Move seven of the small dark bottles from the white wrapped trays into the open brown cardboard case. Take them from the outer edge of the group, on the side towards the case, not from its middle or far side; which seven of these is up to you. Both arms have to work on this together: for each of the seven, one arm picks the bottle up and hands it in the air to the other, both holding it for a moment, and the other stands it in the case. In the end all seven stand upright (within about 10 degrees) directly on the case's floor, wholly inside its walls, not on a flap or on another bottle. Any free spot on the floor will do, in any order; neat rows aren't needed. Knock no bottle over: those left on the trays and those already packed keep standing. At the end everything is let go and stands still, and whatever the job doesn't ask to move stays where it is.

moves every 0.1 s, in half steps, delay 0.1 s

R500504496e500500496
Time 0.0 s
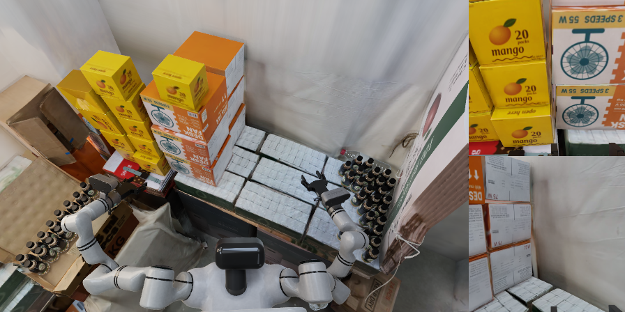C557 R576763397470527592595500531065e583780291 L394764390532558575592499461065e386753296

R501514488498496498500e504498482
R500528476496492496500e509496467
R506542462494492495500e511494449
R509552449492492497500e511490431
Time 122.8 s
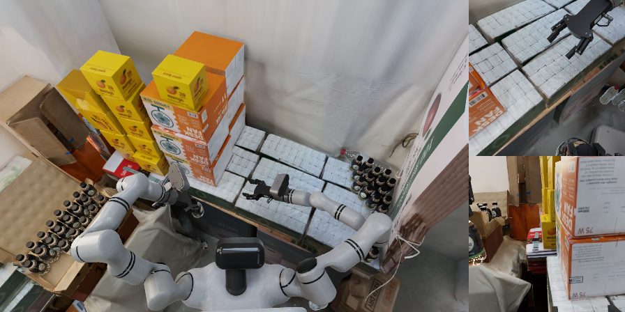C557 R511776389422546542548501587063e610718321 L456755360544588520545498411025e411668294

R562502544499540494500 L446472480504474496490e404564432
R564496545501538494500 L448472479506476497490e382602450
R564500541499538494500 L442474480506474499490
R564498539500538496500 L445474482506476499490
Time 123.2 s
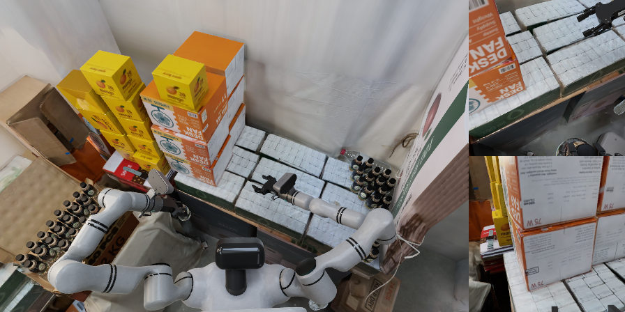C557 R524778398439551561571501570063e608708320 L444750356538587530564499423025e394681282

R562496538500538496500 L442476482504472496490
R567502531498540498500 L436482477502470498490
R565498529498538498500 L436482475500470500490
R568502523496538498500 L436482475500470500490
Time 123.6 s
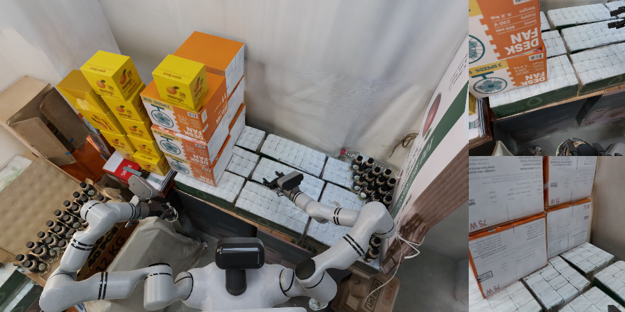C557 R537779404460553575588501547063e605701322 L432745351532586540578500438025e383696277

R568500523498538498500e499510506 L436482477500468498490e488538481
R569504515498538498500e508524505 L434486477500468498490
R576516506494542501500 L434490477500470500490
R572514499496540500500 L434496475500470500490
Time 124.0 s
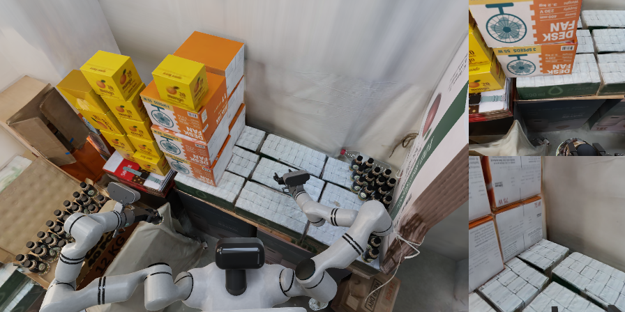C557 R552780409483555582598500521063e604702324 L419741347522586546590500456025e381703273

R568506499498538500500 L434500475500468500490
R569510491496538500500e505532509 L434502475500468500490
R570508487498538500500e507538509 L432502475498470500490
R571518475496540502500 L432502473498468500490
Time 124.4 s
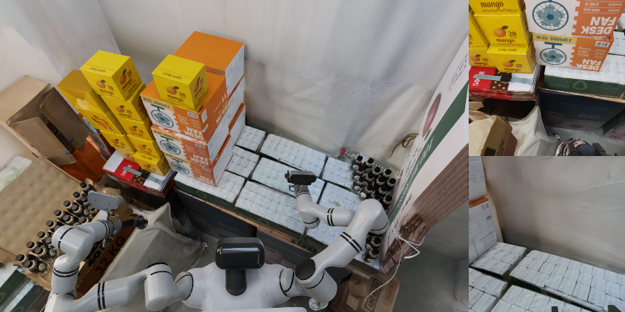C557 R566781408506556583600500493063e603705327 L406741342512586550597500477025e381708268

R567514473496538500500 L434502473498468500490
R561506472498538500500 L434502473498468500490
R560506466498538500500 L432500475498468500490
R556508461498536500500e492532515 L432500475498468500490e516492465
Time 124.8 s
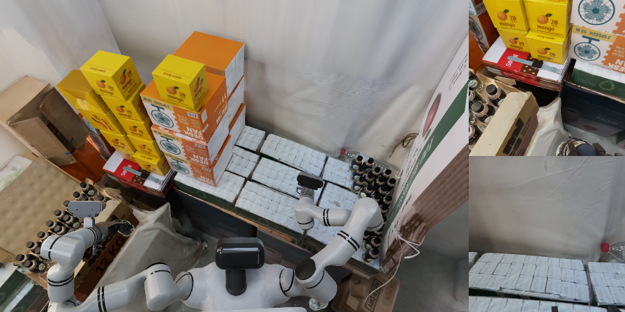C557 R581783402529558576593500464063e602709330 L392741337500586550600500500025e382709263

R554508459500538500500e494534516 L432502473498468500490e518488462
R555512451498540500500 L432502473498468500490
R551510451498538500500 L432500473498468500490
R549506451500538500500 L434500473498468500490
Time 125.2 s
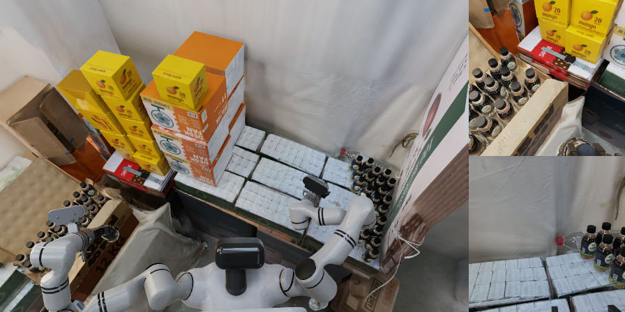C557 R593785393549558565580500440063e599715333 L378741331489587548598500522025e385708258

R548506447500538500500 L434502473496468500490
R544506446500536500500 L434502473496468500490e516478484
R544506444498538498500 L434500473496470500490e516476484
R542508440498538498500 L433500471496468500490
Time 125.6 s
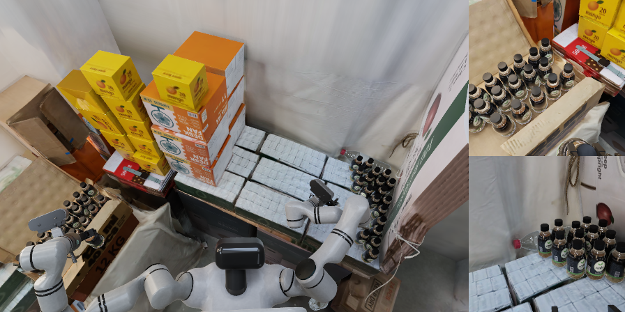C557 R603786383565558549560501420063e597718336 L365741326480588543590500543025e387706255

R538506440500538500500 L432500473496468500490
R538506438500538500500 L434500475496470500490
R538506438498538498500 L434500475496470500490
R537508435498538498500e491492505 L434498473498470498490
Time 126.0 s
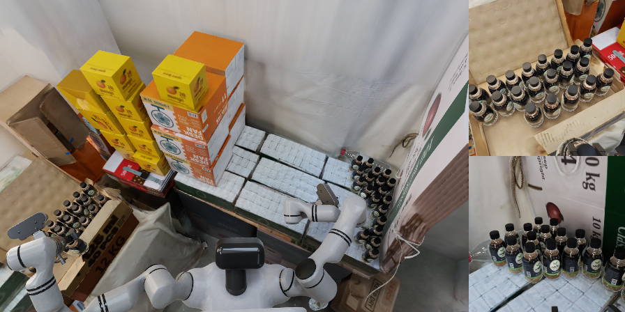C557 R611787370576557530536501407063e596721337 L352741321472589535578500562025e388702255

R535506435500540498500e493482505 L434498473498468498490
R530500443500536498500 L438500476498470498490
R527500448498530498500 L447498483498476498490
R522502458498524498500 L459498486498482498490
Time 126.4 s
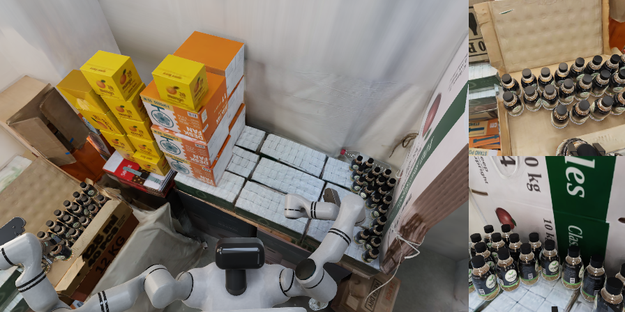C557 R617788358582557508510500400063e596720338 L339741315468591527563499578025e388698258

R518500466500520500500e498476500 L469496491500486500490
R513500471500518500500e494468503 L473498493500488500490
R512498481502514500500 L477498494500490500490
R510500485502510500500 L480498496500492500490
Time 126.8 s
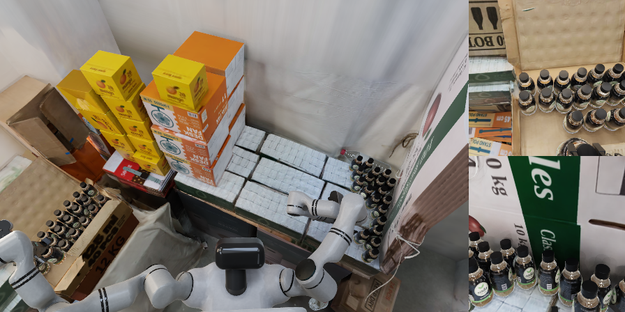C557 R621788351583556496496500400063e596718337 L332741313466591523554498584025e388696261

R510500483500510498500 L484498496500494500490
R505500486500508498500e496488502 L488498499
R505500486498506500500e496486502 L488498499500496500490
R505500490500506502500 L486498497500494498490
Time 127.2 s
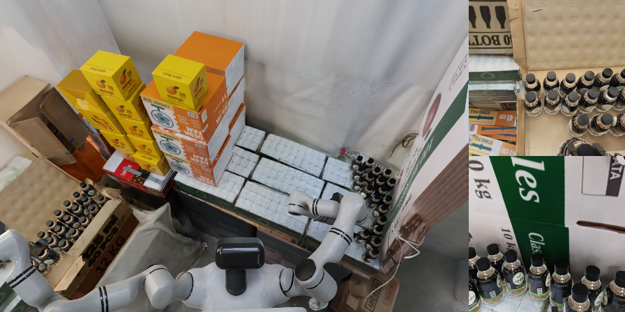C557 R622789348583556491490500401063e596717337 L330741311466591522550498586025e388695262

R509498489500508500500 L486498499502494498490
R505500490500506500500 L492498501
R502500496
hold
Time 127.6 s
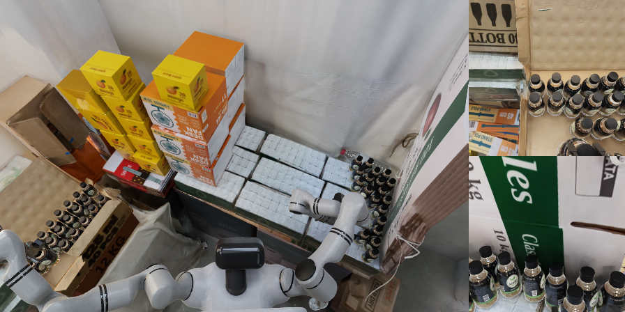C557 R623789346582556488486499401063e596716337 L328741311466592522547497588025e388694264

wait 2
R504504500 L491504505
R506506499 L485510509
R512514499 L468520515
R516520498 L456528520
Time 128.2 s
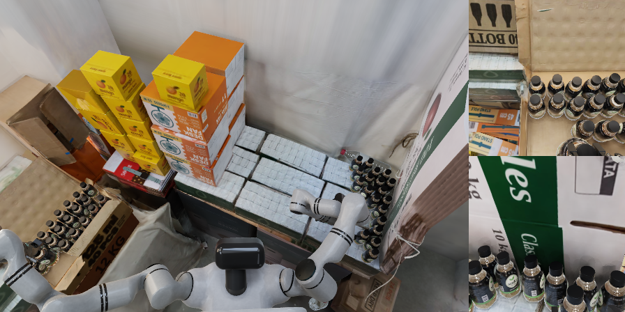C557 R624790346582556488486500401063e596716336 L325743311466592521547497588025e387694265

R519524496 L457536524
R519526496 L463542526
R519526496 L474556521
R518526498 L482564514
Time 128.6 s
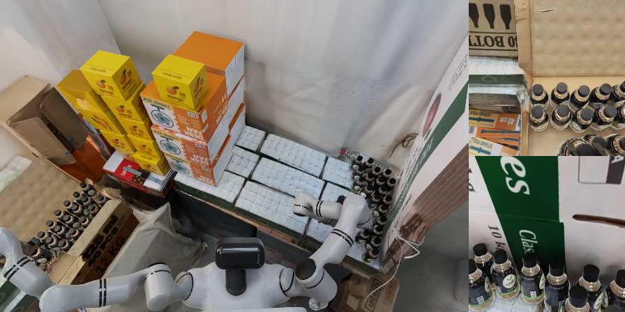C557 R627794345582556488486500401063e598719335 L317751315466591521547497588025e384697270

R518526498 L491570507
R519526496e515530487 L494572501
R519526496e516534485 L498574500
R519526492 L500574496
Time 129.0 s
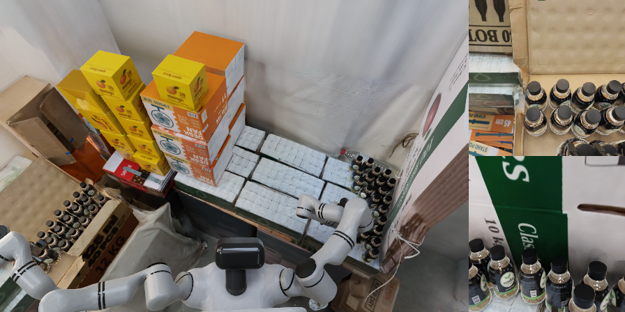C557 R631799345582556488486500401063e600722333 L315765317466591522548497588025e382704268

R517524496 L500572496
R516524498 L500568496
R512518497 L500550496
R508514497e509524489 L500534500
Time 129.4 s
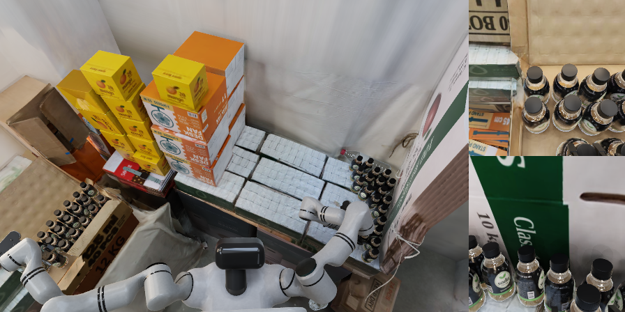C557 R635804344582556488486500401063e602726332 L315779316466591522547497588025e381711264

R504506498500500500460e507520491 L500516500500500502522
R502502496500502498460 L502506500500500500522
R498500500500500498460 L498500498500500500519
R498500502500500500460 L500502498500500500505
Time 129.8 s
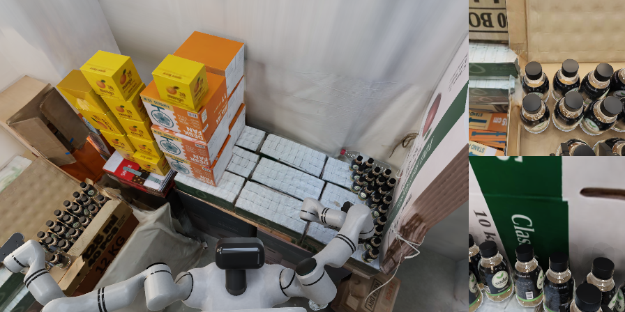C557 R636805344582556488485500401045e603728330 L314781317465591522548497588043e381713263

R498500502500498500460
R500500500500500500460
R500500500
R500480500 L500486498
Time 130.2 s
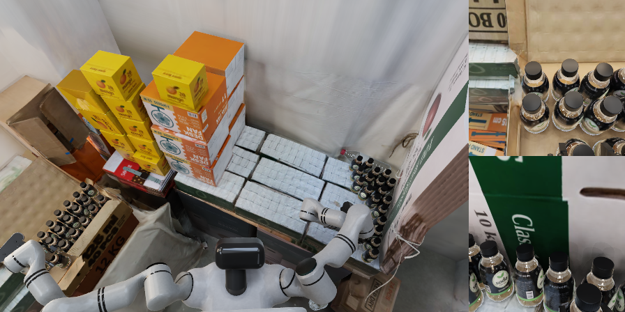C557 R635805344582556488485500401045e603728330 L315781317465591522548497588045e381713263

R498460502 L500470498
R500424502 L504444498
R500404502 L508430497
R493394505 L513424493
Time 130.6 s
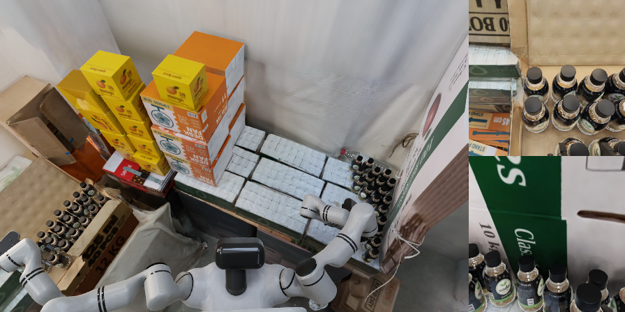C557 R634795344582557488486499401045e604722330 L315774316466591522547496588045e382710264

R483396506 L519428488
R481418506 L517444488
R485438505e484442500 L513458489
R494468501e488460501 L507478495
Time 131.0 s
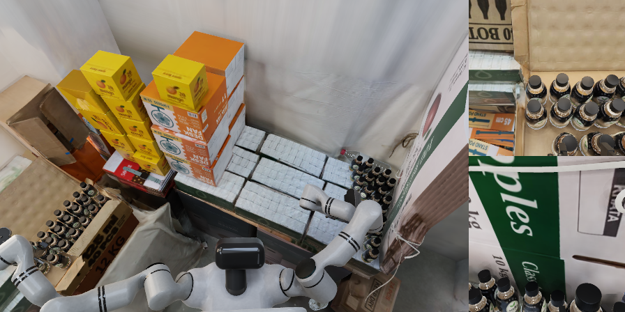C557 R631778345582556487485499401045e603711329 L318761315465591522548497588045e384703264

R500486504 L502494498
hold
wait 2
R497498508500494500490 L510500503498504500500
R492498515500490500490 L518500506498508500500
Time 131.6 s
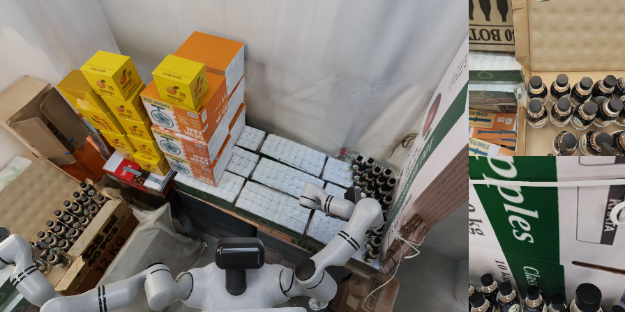C557 R630775346582556488486500401045e601706329 L319759314465591522548497588045e385701263

R484498537500480500490 L533498511498514502500
R477500552500472500490e480484514 L545500513498520502500
R470502561502468500490e476484516 L555500514498524502500
R465498569502464500490 L559502516498526502500
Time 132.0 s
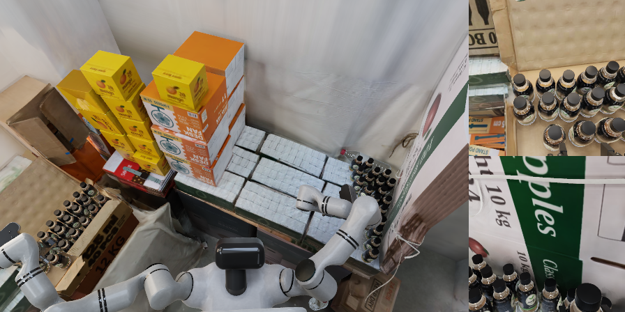C557 R627775353583556501501500400045e599705331 L327758317467591525558499581045e386702260

R463500569500462500490 L562502518498528500500
R461500566500464500490 L563502516498528500500
R461500564500464500490 L562500518500528500500
R461500566502462500490 L560500518500528500500
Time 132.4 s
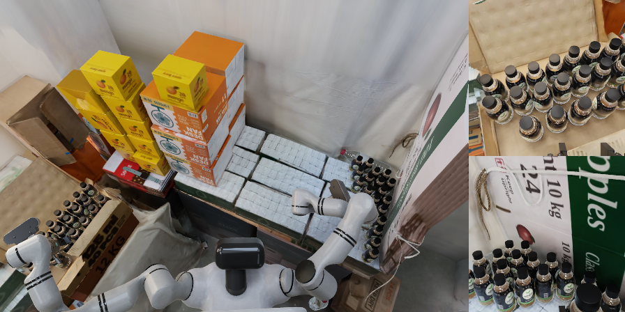C557 R620775366580556522527500404045e597704333 L339758322472591530574501567045e387704256

R459500564502464500490 L560500520500526500500
R458498562500464500490 L562500520502528500500
R456498562500464500490 L562498520502528500500
R456498560502464500490e513510493 L562500518500526498500
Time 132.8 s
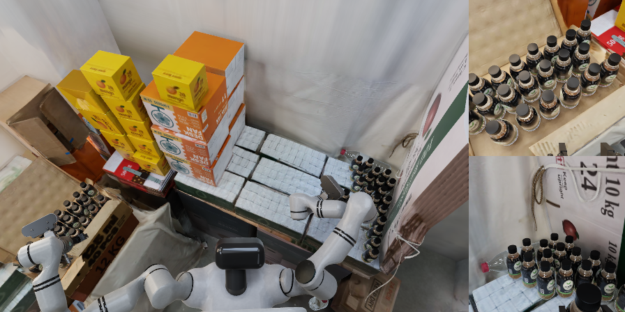C557 R611775379571556542551499414045e596703333 L352758326478591536586501551045e388706253

R454498558502464500490e515512491 L562498520500528500500
R454502554500464502490 L564498523502530500500
R450500553500464502490 L564498525502530500500
R450496553502466500490 L564498525500528500500
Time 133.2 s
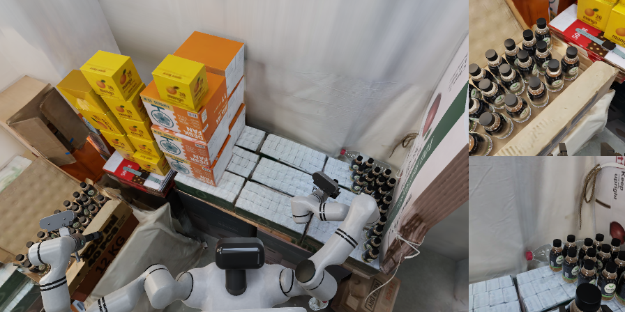C557 R601775391558556559572499431045e598704331 L365758330486591540595501532045e387708253

R447498551502464500490 L564498525500528500500
R445498547502464500490 L564498523502530500500e488514515
R443498543502466500490 L562496522502530500500e488514517
R442498540500464500490e516506485 L564496525502528498500
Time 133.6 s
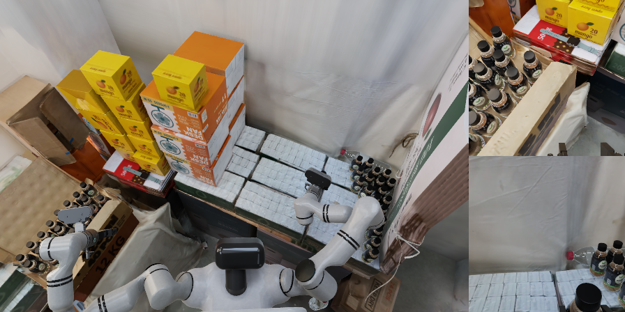C557 R590775401540556572587500451045e600703329 L378758335494591542599500513045e386709255

R438498538500464500490e518506484 L564496525500528500500
R440496534502466502490 L564498523500530500500
R435498530502466502490 L564496525502530500500
R435494528502466500490 L564496525502530500500
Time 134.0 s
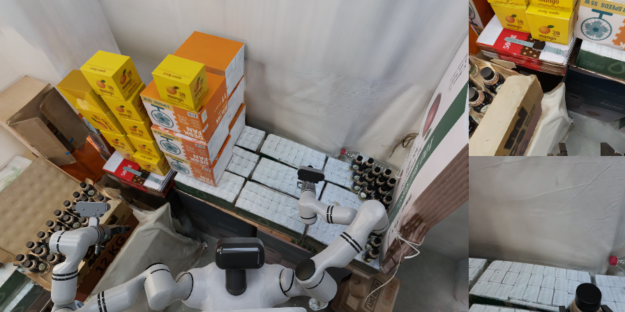C557 R577775408520556580597500476045e603703326 L391757339503590543600500492045e384709259

R430496521502464500490 L564496525502530500500
R430496515502464500490 L564498523502530500500
R431498509500464500490 L564498523502530500500
R431496505500464500490 L564496523500528500500
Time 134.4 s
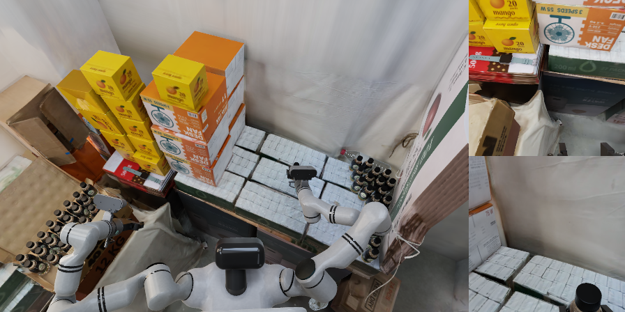C557 R562775411499556583600500502045e604702324 L404757343513590542596500471045e383707264

R432496499502464500490 L564494525500528500500
R430498495502466500490e509506491 L566496525502530500500
R431498489500466500490 L566496523502530500500e498480538
R427498487500464502490 L564496523502530500500
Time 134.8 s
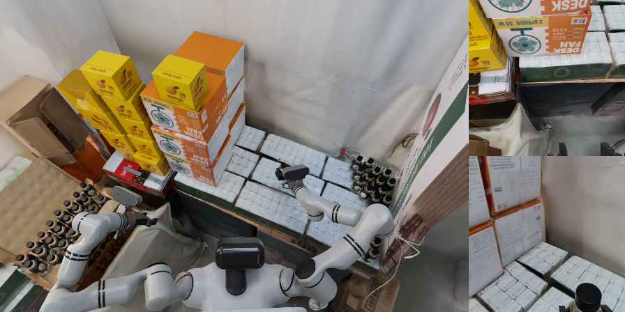C557 R547775411478556580596499528045e605702322 L417757348521590538588499453045e382702271

R432498481500464502490 L564494525502530500500
R434498479500464500490 L564494525502528500500
R434496475500464500490 L564492525502528500500
R432494473500464502490 L564492525502528500500
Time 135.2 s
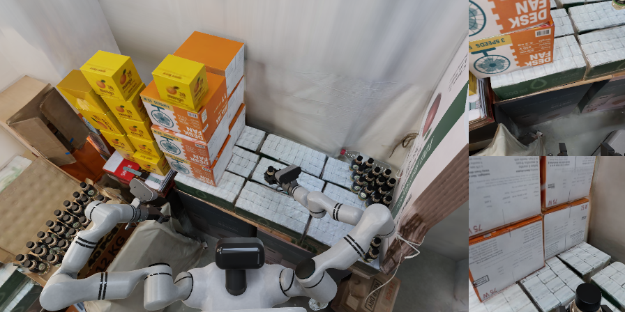C557 R533775406458556571586500552045e605701322 L430757352529590533576499435045e385693278

R433494469500464502490 L564494525502528500500
R433494465502464500490 L564494525502528500500
R433494463502464500490 L564490527502526500500
R434498461500462502490 L555494528502520502500
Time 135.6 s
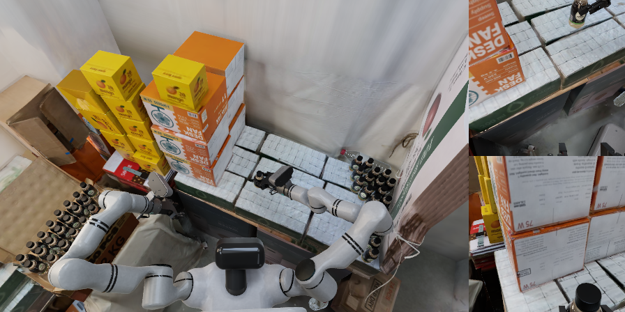C557 R520775399441556558570500572045e603699324 L444755356538589527559500419045e398676284

R434496459500462502490 L555506518496522502500
R434496455500462500490 L555506518496524500500
R434496453502462500490 L556506520498526500500
R436496453502462500490 L556506518498526500500
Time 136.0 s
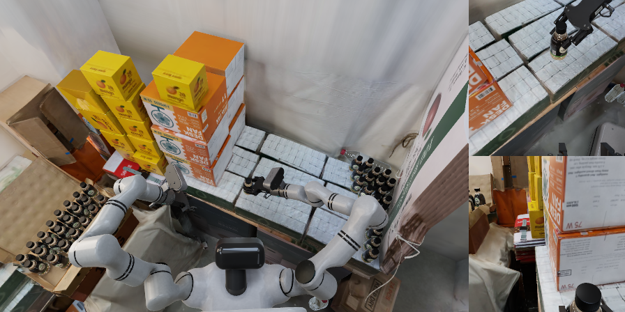C557 R508774391428556540549500587045e598697328 L456754361542588520542501409045e414666295

R441500450500462500490 L558504518496526500500
R441498450500462502490 L558504518496526502500
R445498450498464502490e485524527 L555506516498524502500
R452500455498470500490e490528523 L549506511498522500500
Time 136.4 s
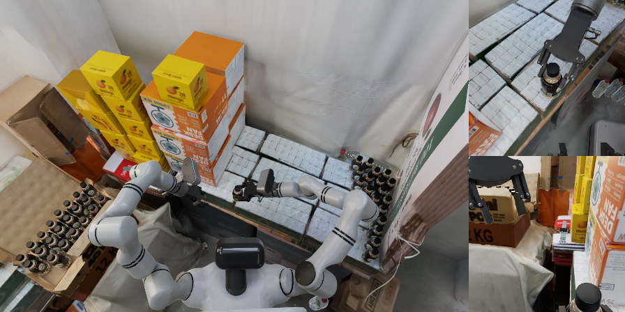C557 R496774381420556521525500597045e594698333 L469754366545588512524500403045e422666306

R465504464502476498490 L537504510498518500500
R471502471500480500490 L529504509498514500500
R474498477500484502490 L525504507498512500500
R478498480500486502490e497522512 L522504504500510500500
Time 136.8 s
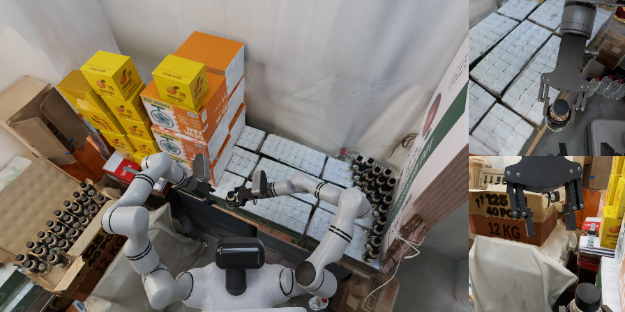C557 R490774375418556508509500600045e591702337 L476754368547588506512500401045e427668313

R482498482500488500490e499522508 L516502504500508500500
R487502487500490500490 L514500503500506500500
R489500489500494500490 L512502503
R489498489500494502490 L512502501498506500500
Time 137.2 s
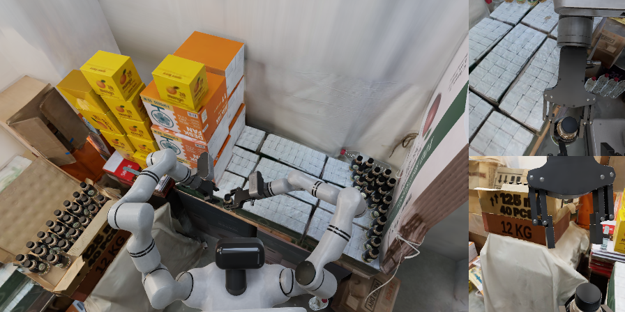C557 R487774372418557502502500600045e590705338 L479754369547588503507500400046e429669316

R487498489500492502490 L512500503500506500500
R487500489500492500490 L512502503500506500500
R489498491 L508500501
R494498495e504516502
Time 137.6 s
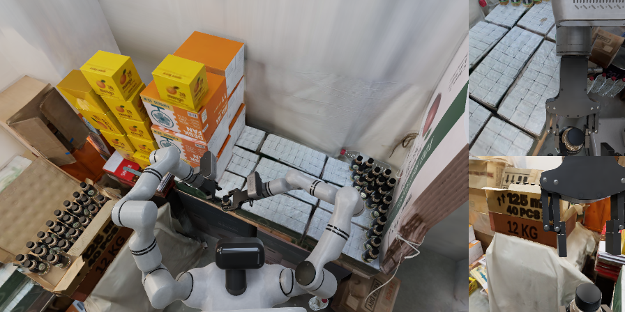C557 R485774370417556498498500600045e589706339 L481754370547588502503500400046e431670318

Re508516501
hold
hold
hold
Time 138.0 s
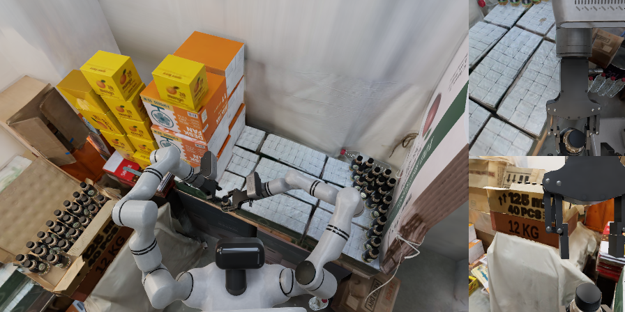C557 R485774370418557498497500600045e590707339 L482754370547588501503500400046e431670319

hold
L508512501
L514524499
L516532498
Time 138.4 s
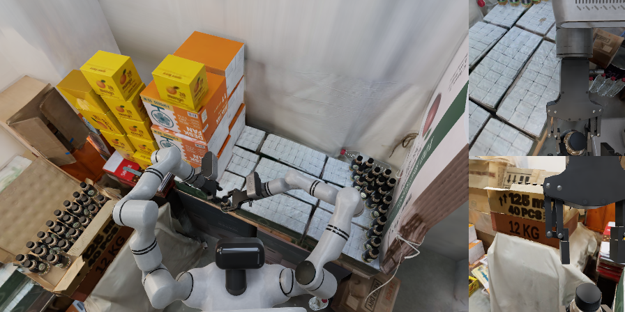C557 R485774370417556498497500600045e590707340 L483756370547588501503500400046e432670319

L514530499
L512526501
L510520501
L506512501
